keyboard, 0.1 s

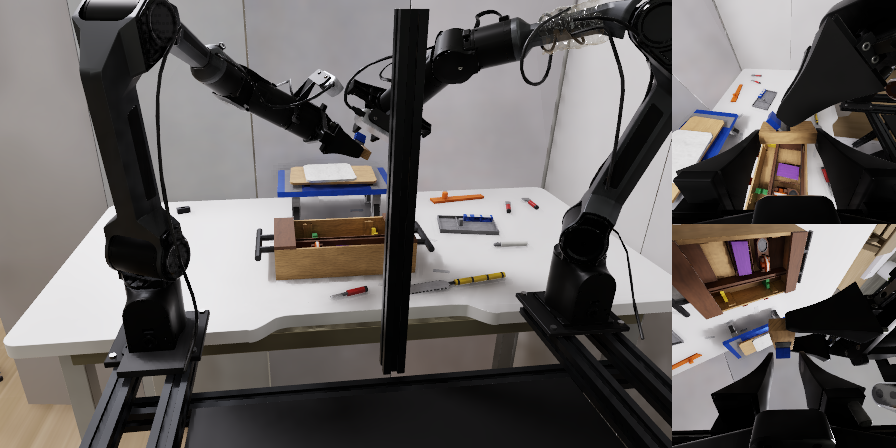R 55 207 886, -53 63 57, -84 -51 -21, 31. L 26 231 884, 84 50 22, 24 1 -97, 67. Camera 475, 0 40 92, 100 0 0

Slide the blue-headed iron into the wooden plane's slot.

R> d2 r2 s1 L> x40
